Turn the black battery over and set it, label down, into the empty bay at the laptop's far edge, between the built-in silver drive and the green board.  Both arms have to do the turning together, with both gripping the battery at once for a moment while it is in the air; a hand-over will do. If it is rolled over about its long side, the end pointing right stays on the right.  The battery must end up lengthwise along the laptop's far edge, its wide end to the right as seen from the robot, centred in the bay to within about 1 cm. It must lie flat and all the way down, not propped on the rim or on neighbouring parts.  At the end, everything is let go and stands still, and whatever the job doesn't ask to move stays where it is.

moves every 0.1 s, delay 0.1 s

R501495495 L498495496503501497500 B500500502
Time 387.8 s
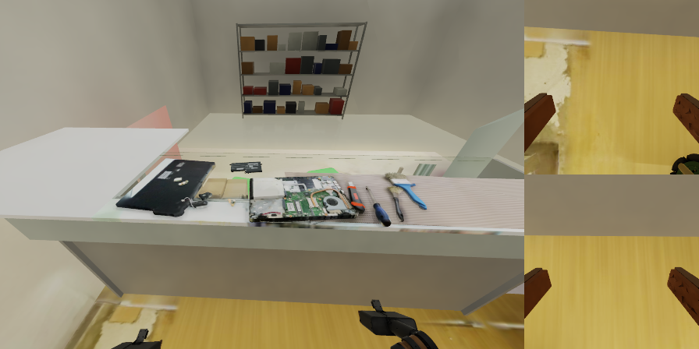C534 R604718321502586551600499497072e608644207 L389726300498588548600501502072e385641190 E500534

R505489490501500499500 L498491491506502494500
R507480483503499499500e525492478 L493484484508502490500
R509474476503499498500e534488472 L491478481510502486500
R511470471504498497500 L487472482507502485500
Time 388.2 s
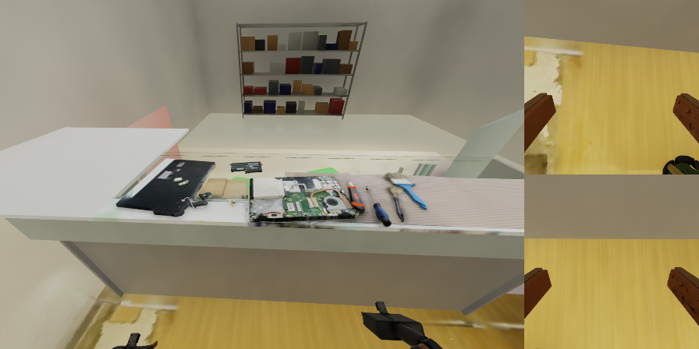C534 R605711316503584554600499497072e613641200 L388720297510581558599488499072e374635183 E500534

R510466469505497498500 L485468484503502484500
R509465463504497498500e531476458 L485462489499501484500
R509461461505496498500e535470457 L485460493496501484500
R510461460505494497500 L488458499493500486500
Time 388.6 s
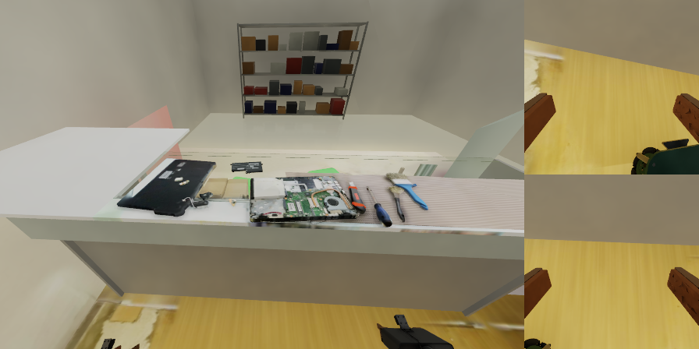C534 R608696303502580561600497500072e623633183 L382703293531573561593463497072e346619180 E500534

R508463458504494498500 L489460501489499488500
R507464458504493499500 L493459505488498489500
R507464459504492499500e531446458 L494461506487498492500
R507465457503489500500e542433465 L498462509486497493500
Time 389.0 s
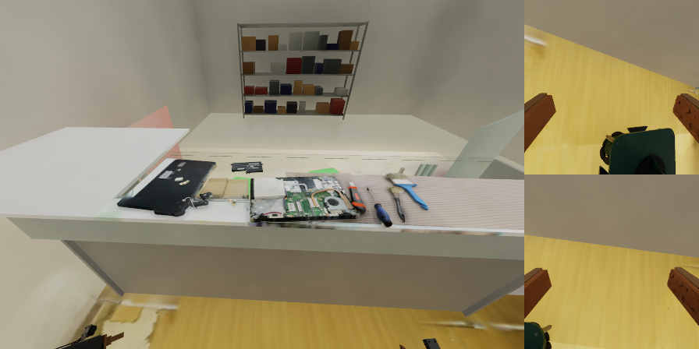C534 R610679286497574567599496510072e633616164 L378684295543574551584446508072e322598193 E500534

R506468454501486501500 L500463510486497494500
R507475459497484503500 L502468509488496496500
R506479466496483504500 L503473509490496498500
R507485474494483504500 L504479508492497499500
